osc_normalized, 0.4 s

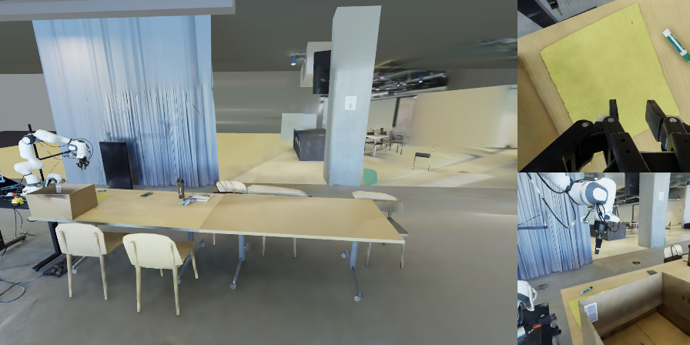R 490 194 373, -21 9 -97, 36 93 1, 32. Camera 2949 -2300 1130, -14 95 -27, 99 14 0

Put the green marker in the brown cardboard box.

[-0.048, 0.688, -0.087, 0.009, -0.052, 0.552, 0.15]
